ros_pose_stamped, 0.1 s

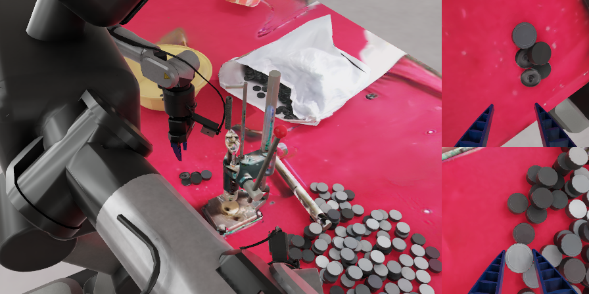R 300 -289 47, 35 36 -87, 88 -45 17, 34. L 246 192 74, -4 -12 -99, -61 -78 12, 49. Camera 5 -554 863, 32 63 -70, 89 -45 0
right_pose: {position: {x: 0.3003, y: -0.2887, z: 0.0473}, orientation: {x: -0.814, y: -0.520, z: -0.252, w: 0.057}}
right_gripper: {position: 0.0335}
left_pose: {position: {x: 0.2462, y: 0.1922, z: 0.0738}, orientation: {x: 0.944, y: -0.325, z: -0.001, w: 0.064}}
left_gripper: {position: 0.0493}

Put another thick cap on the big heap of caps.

right_pose: {position: {x: 0.2989, y: -0.2885, z: 0.0236}, orientation: {x: -0.814, y: -0.520, z: -0.252, w: 0.058}}
right_gripper: {position: 0.0223}
left_pose: {position: {x: 0.2373, y: 0.1635, z: 0.0612}, orientation: {x: 0.943, y: -0.324, z: -0.012, w: 0.072}}
left_gripper: {position: 0.0499}
